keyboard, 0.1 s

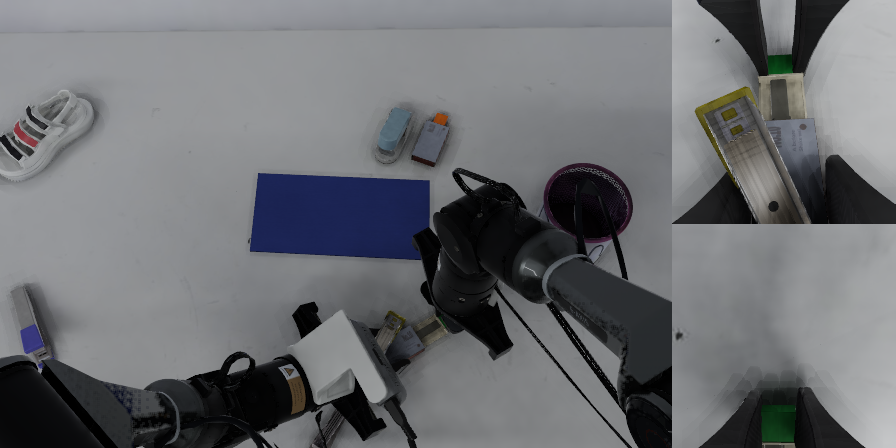R 122 851 308, 0 100 0, 51 0 -86, 12. L 52 851 266, 74 53 41, 49 0 -87, 30. Camera 868, 0 90 44, 100 0 0

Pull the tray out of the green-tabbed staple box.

R> d3 w2 x5 L> x6
